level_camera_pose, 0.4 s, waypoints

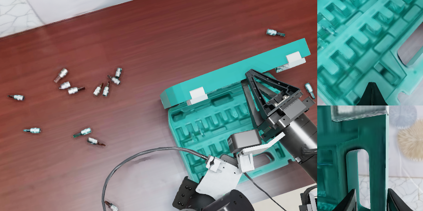R 143 561 193, -60 3 80, 0 -100 4, 33. L 96 728 52, 28 76 58, 90 0 -43, 0. Camera 769, -1 96 27, 100 1 0
R536640298440503580500400504033 L524682263528576558590500457000

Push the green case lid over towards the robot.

R536637297440508579497400508046 L523685261526580554590500457000
